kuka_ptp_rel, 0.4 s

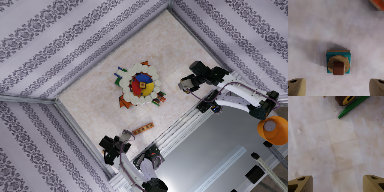R joints 9 66 48 -57 -26 -60, 208 -195 120, 15 46 -87, 96 -29 1, 50. L joints 18 77 44 -57 1 86, 191 358 53, 0 -1 -100, -94 -34 0, 65. Camera 259 98 950, 9 -6 -99, -65 -76 -1

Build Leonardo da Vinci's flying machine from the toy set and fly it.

R: GRIP(50.4)
L: PTP_REL {A1 -0.70, A2 1.67, A3 -3.82, A4 5.56, A5 -0.50, A6 -0.56}
L: GRIP(65.1)
